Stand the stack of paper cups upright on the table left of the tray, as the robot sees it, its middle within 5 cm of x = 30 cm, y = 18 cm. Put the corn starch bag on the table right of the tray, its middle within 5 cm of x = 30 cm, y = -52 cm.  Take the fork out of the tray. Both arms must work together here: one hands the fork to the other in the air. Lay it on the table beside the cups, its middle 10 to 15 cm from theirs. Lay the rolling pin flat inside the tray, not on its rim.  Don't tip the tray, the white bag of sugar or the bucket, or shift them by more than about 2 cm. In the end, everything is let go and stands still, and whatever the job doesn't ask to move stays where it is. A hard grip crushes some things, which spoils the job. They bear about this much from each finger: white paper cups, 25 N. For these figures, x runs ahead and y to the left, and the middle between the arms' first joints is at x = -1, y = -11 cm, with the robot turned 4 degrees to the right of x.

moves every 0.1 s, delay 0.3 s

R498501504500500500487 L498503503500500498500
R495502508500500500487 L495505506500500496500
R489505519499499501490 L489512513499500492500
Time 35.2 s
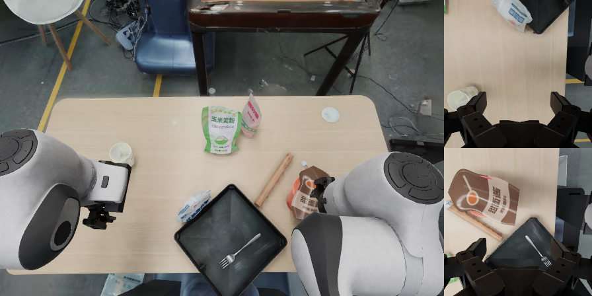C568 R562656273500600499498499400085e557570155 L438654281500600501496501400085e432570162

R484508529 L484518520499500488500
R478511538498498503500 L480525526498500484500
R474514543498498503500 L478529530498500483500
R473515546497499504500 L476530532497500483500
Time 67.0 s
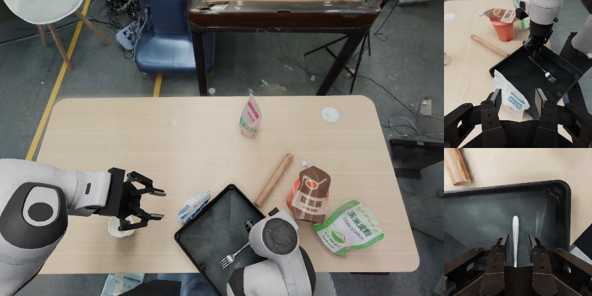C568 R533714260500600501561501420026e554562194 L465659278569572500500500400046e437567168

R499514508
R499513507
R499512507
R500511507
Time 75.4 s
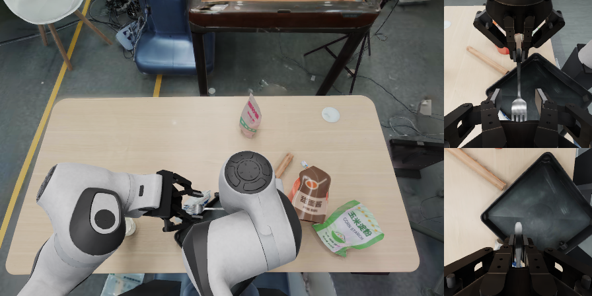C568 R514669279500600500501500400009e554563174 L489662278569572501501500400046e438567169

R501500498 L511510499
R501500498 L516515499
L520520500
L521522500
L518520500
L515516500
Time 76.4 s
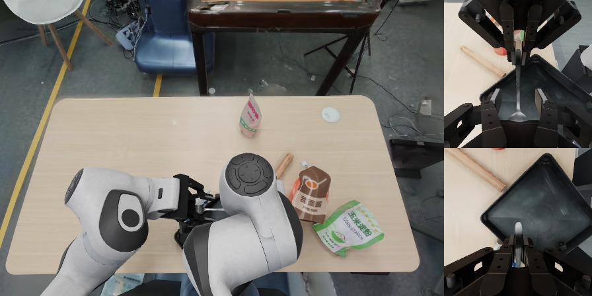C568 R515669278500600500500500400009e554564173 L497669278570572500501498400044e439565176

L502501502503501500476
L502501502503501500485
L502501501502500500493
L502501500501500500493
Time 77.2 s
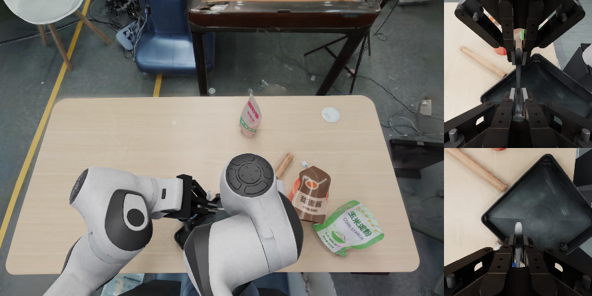C568 R515669279501600501500501400009e554564173 L498670278569572500500500400008e438564177

R497499499
R497499499499500501525
R497499499499500501525
R497499499499500501524
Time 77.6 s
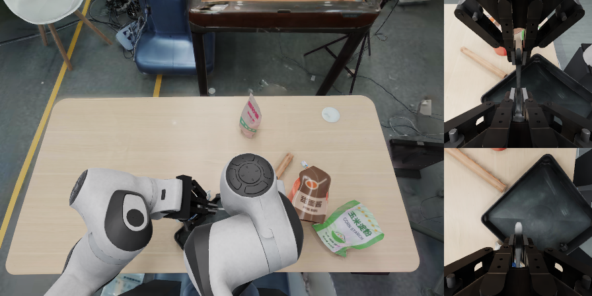C568 R515669279501600501500501400009e554564173 L498670278570572500500501400008e438564177

R499499500499500500516
R502499501499501500508
R503499502
R503500502
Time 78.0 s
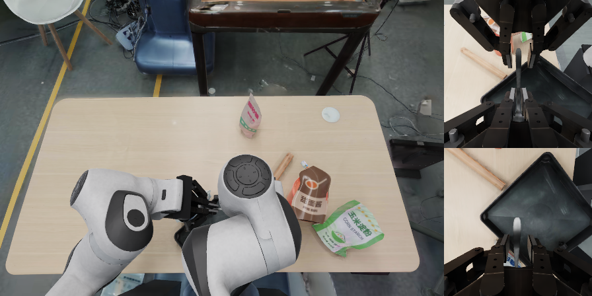C568 R514669278500600501501501400030e554564173 L498670278570571501500500400008e438564177

R503500502
R503500502
R502500502
R501501502
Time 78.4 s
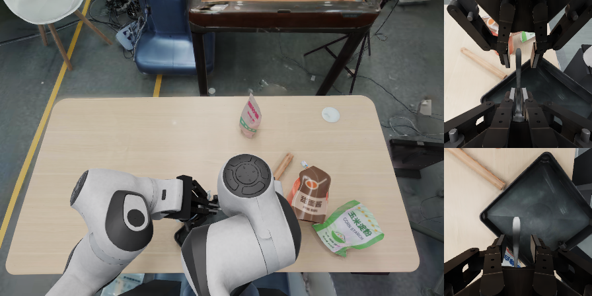C568 R514669278500600500501500400034e554564173 L498670278570571501500500400008e438564178

hold
R502499500500499500500 L494500501
R504497500500497500500 L490500503
R509493500499494500500 L478501507
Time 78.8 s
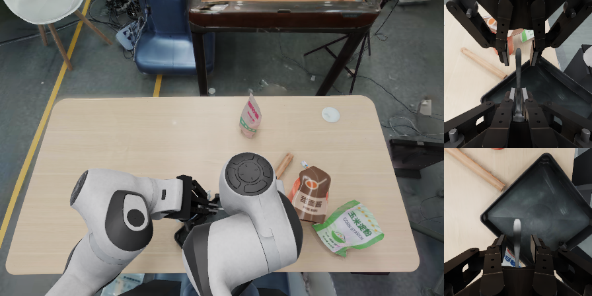C568 R515669278500600500500500400034e554564173 L498670278570571501501500400008e438564178

R514489500499490499500 L469502510
R517492502499487499513 L461503512
R519496504499486498513 L458504512
R519505506499485497510 L458504512
R519513508499485497500 L459503512
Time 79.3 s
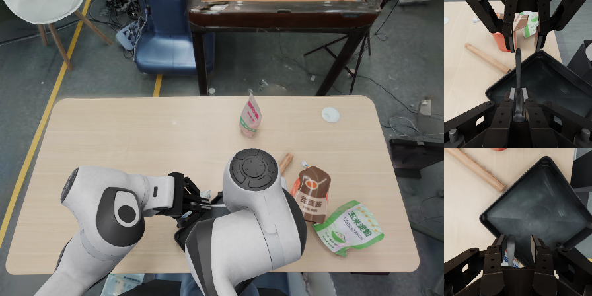C568 R516668278500600498504498400035e555563174 L492670281569572502501502400008e438564178

R517520511498484497500 L460502514498502499493
R516525513498484497500 L461501515498502499493
R515527516499484497500 L461501515498502499493
R514527517500484498500 L461502516498502498493
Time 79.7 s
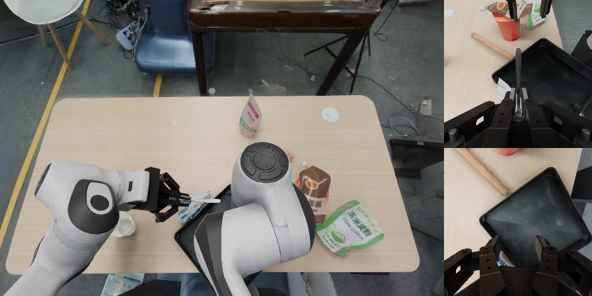C568 R521668280501600496516496401047e555563175 L477672284569573503502502400008e437563181

R514527518500484498500 L461503515498502498493
R514526518500484498500 L460503516498502498493
R514526518500484498500 L463509515498502498493
R513525518500484498500 L466514514498502498493
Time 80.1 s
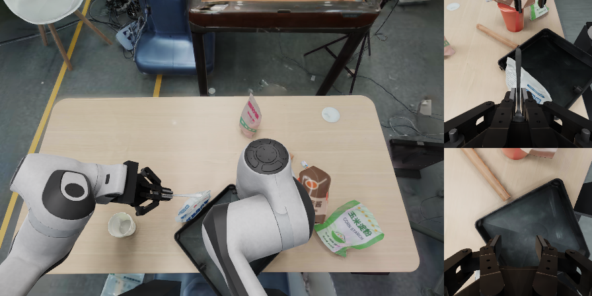C568 R524675282503600493528493404046e555562182 L464673288568573503502502400008e436562187

R513526518499483498500 L470523512497502498493
R513526518499483498500 L473530511497502498493
R513526518499483498500 L474534511497503498493
R513526518500484498500 L474536512498502499493
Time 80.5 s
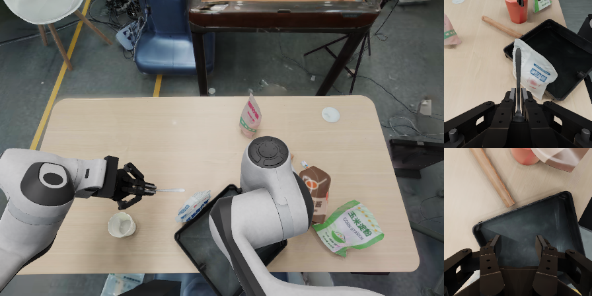C568 R528682286504600492540491409046e554562190 L452676292568573503503502400008e434562195

R513526518500484498500 L473538514
R513526518500484498500 L473538515
R513526518500483498500 L473538515
R512526518500483498500 L473538515
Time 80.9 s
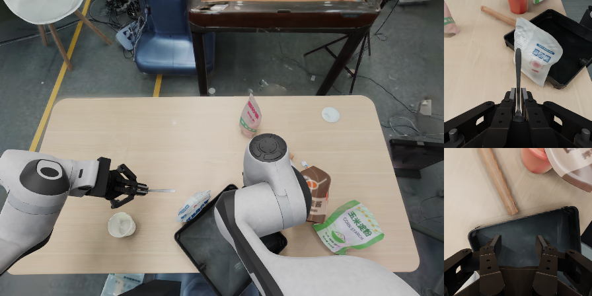C568 R531689289507599490551488415046e554562198 L444685294569572502502501400008e430562206

R512527518499483499500 L473538516
R512527518499483499500 L473539516
R512527519499483499500 L473539516
R512527519500483498500 L473539517
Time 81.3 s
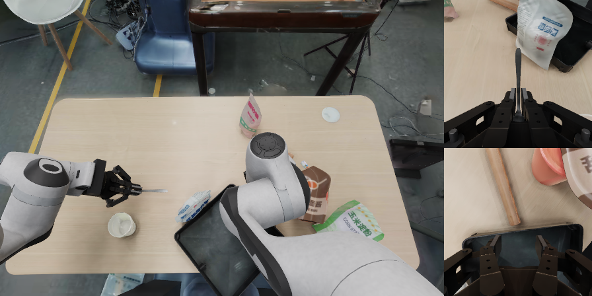C568 R535696293509599489562486423046e553563207 L435696296569572501501500400008e426565219

R512526518500484499500 L475538517
R511526517500484499500 L476537517
R509521515500486499500 L483533515
R507517513500488499500 L488530513
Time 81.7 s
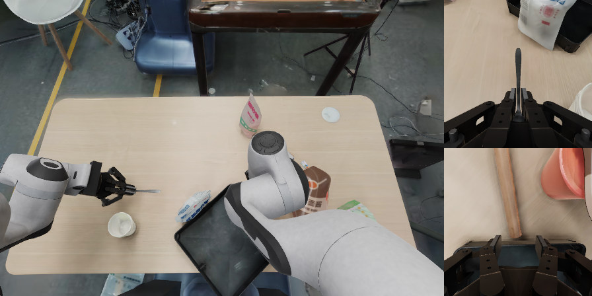C568 R538703296512599488571483432046e553565215 L426707298569573500501500400008e421569231

R503511510501491499500 L495525512
R501506509502493500500 L499521510
R500503507502495500500 L502515509
R500502506502495500500 L502511509
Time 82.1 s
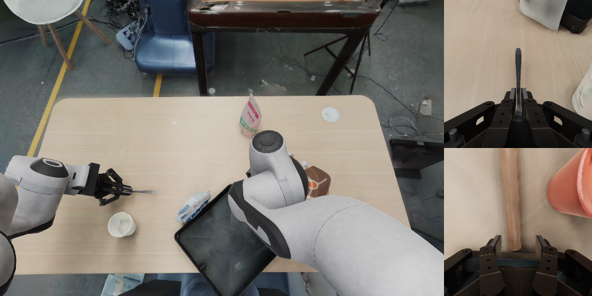C568 R541708299514598487577481439046e553568221 L420717300569573499500499400008e417575240

R500502505502495500500 L503506509502499499535
R501502504502495500500 L503502509502499499535
R501502504502496499500 L504500508501499499532
R501502502 L504500508501499499524
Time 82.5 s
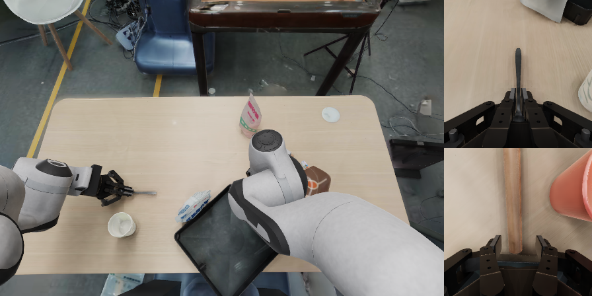C568 R541709300514598488578482440046e553568222 L420722300569573499500499400009e415578244

L504500507501499499516
L504500507501499499507
L504500506
L502501504
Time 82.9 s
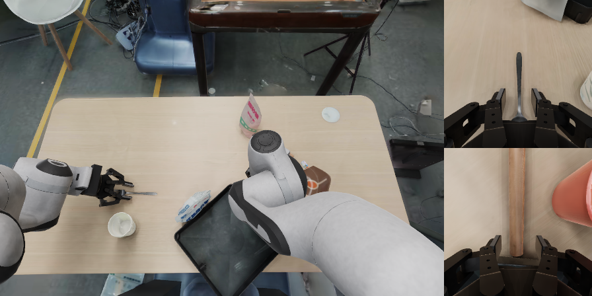C568 R541709301515598490580482443046e553568223 L419722301569573499499499400039e415579244

L501501502
hold
hold
hold
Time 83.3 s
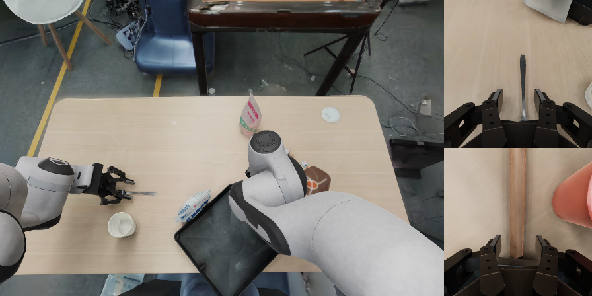C568 R541710301515598490580482443046e553568223 L420722302569572500500500400043e415579245

hold
L498491500
L496482500
L493470500
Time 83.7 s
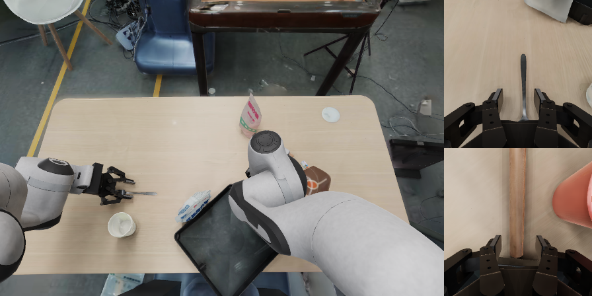C568 R541710301515598490580482443046e553568223 L420722302569572500500500400043e415579245

L492462498
L492459495
L493461493
L495467491497500499500
L497475489497500499500
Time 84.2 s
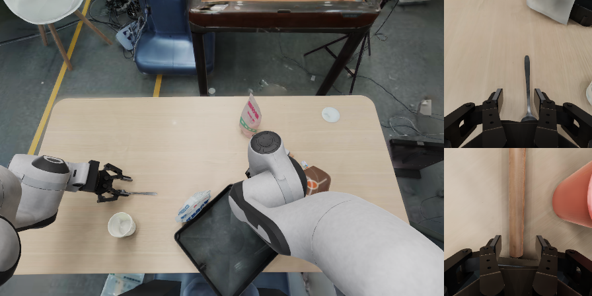C568 R541710301515598490580482443046e553568223 L418718304569572502500502400043e415577242

L499479488496500499500
L500482488496500499500
L500482488496501499500
L500481488496501500500
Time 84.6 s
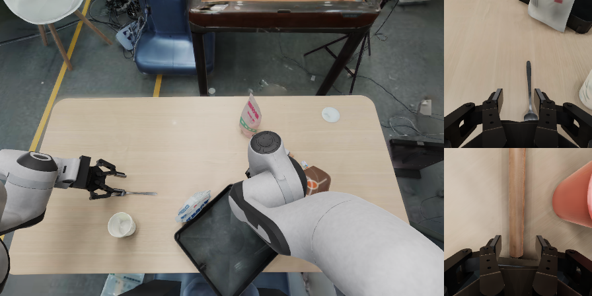C568 R541710301515598490580482443046e553568223 L416710305569572503501503400043e416574238

L499481488496500500500
L499480489496500500500
L500483489496500499500
L501486488496500499500
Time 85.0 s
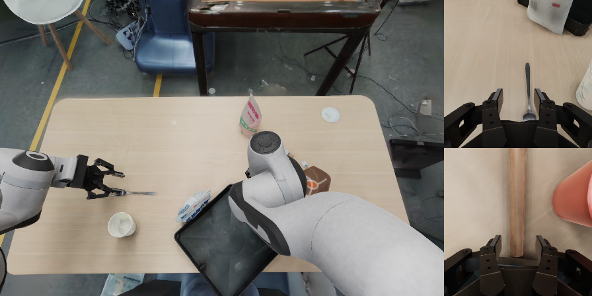C568 R541710301515598490580482443046e553568223 L415708305569572503500503400043e416573237

L501489488496500499500
L501491488496501500500
L501491488496501500500
L502491489496500500500
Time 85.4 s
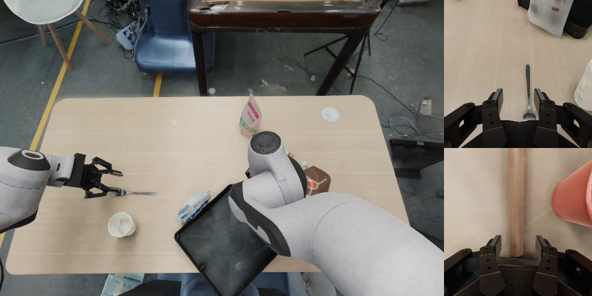C568 R541709301515598490580482443046e553568222 L415706305569572503501503400043e417572235

L502492491
L502494493
L502497495
L502499498
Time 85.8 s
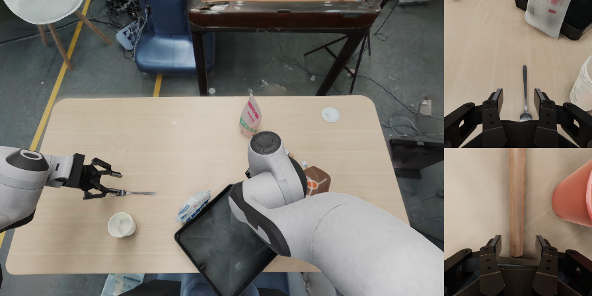C568 R541709301515598490580482443046e553568222 L415705304569572501501501400043e417572234

L502501500
L501502501
L500502501
L500502502
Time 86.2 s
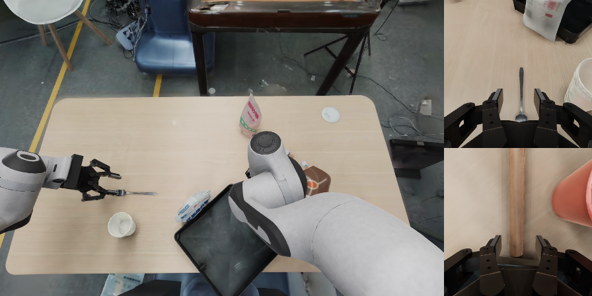C568 R541709301515598490580482443046e553568222 L415703302570572500501500400043e417571232

L499502501
L499502501
L499502501
L499502502
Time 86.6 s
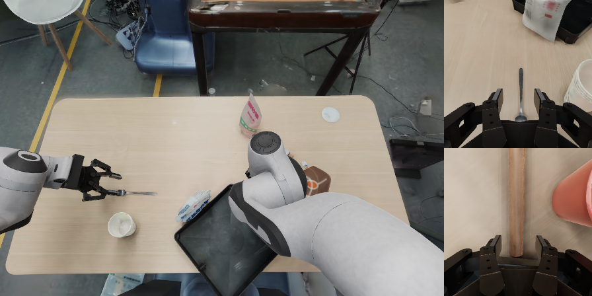C568 R541709301515598490580482443046e553568223 L416703302569572500501499400043e418571232

L499502502
R501504502 L499502502
R503507503 L499502502
R506516506 L499502502
R508524508 L499502502
R508530507 L499502502
R506533506 L499502502
R504532505 L499501502
R502530505 L500501502
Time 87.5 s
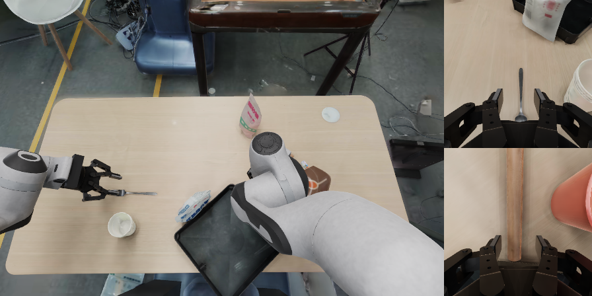C568 R543712301516598491580482443046e554569224 L415703302569572500501499400043e418571232

R501524505
R501519506
R500513506500501501460
R500509507500501501460
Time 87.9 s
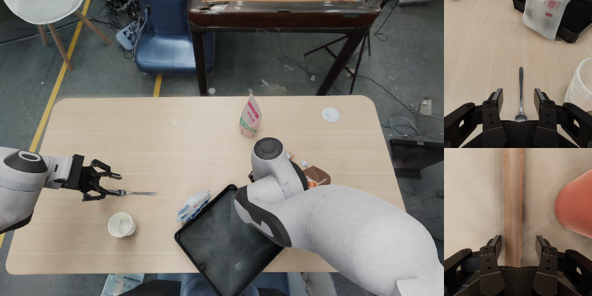C568 R545719301516598490580482443046e554572229 L415703302569572500501499400043e418571233

R499507507500501501460
R499506507500501501465
R499506507500501501474
R499507507500501501475
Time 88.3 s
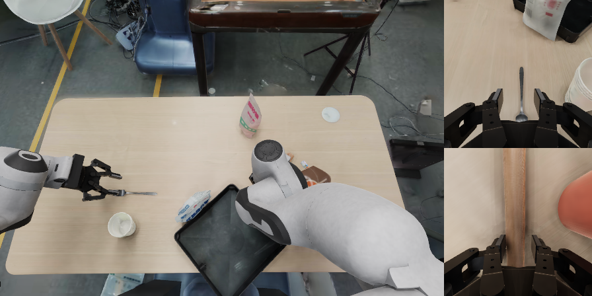C568 R545721301515598490580482443031e554573231 L415703302569572500501499400043e418571233

R499507507500501501475
R499507506500501501475
R500507504
R500506502
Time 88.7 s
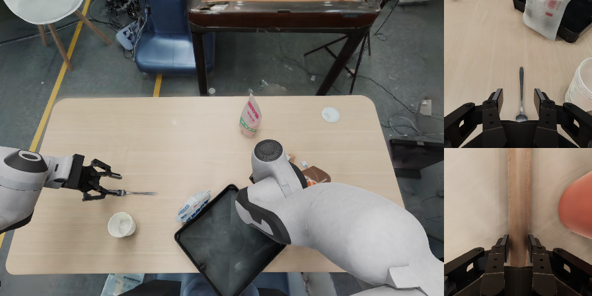C568 R545721301515598490580482443025e554573232 L415703302569572500501499400043e418571233

R500506501
R500506500
R500504503
R500501505
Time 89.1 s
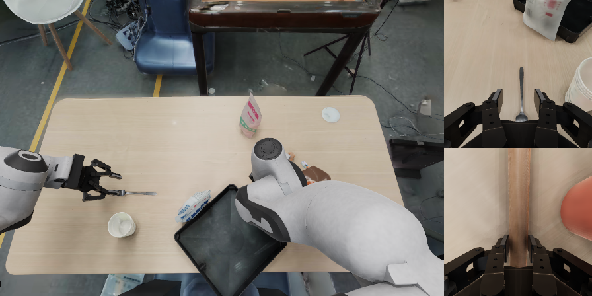C568 R545721303515598491580482443025e554573232 L415703302569572500501499400043e418571233

R500491512
R501482516
R500466517
R500452515
R499450510
R498451503
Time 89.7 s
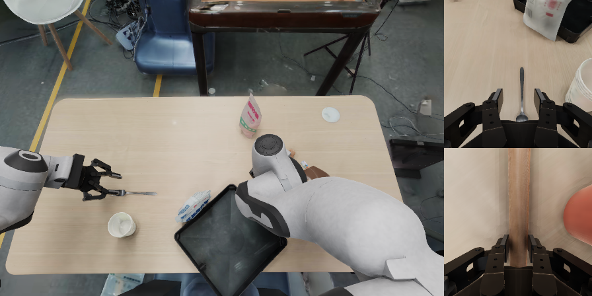C568 R545720306515599491579483442025e554574233 L415703302569572500501499400043e418571233

R498463496
R498474492
R498482490
R499485490
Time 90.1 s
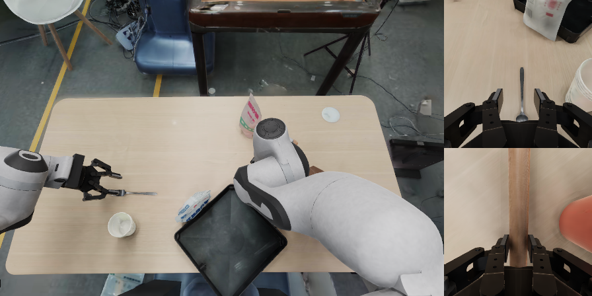C568 R545711312515599491579483441025e554572231 L415703302569572500501499400043e418571233

R499486490
R499486490
R499486492
R499489493
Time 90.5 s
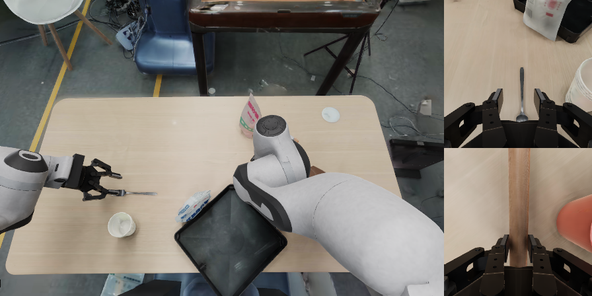C568 R545709312515598491579483441025e554571229 L415703302569572500501500400043e418571233

R500494494
R500499495
R500502496
R500503499
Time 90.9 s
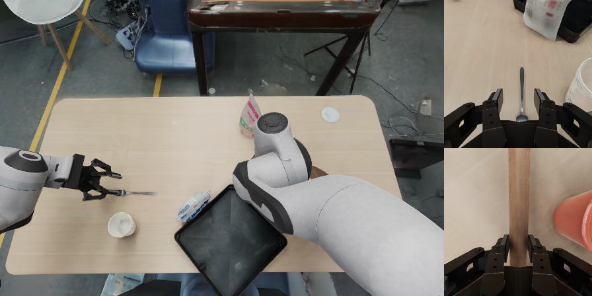C568 R545706311514598490580482442025e554570227 L415703302569572500501500400043e418571233

R500502501
R500501502
R500501503
R499501503
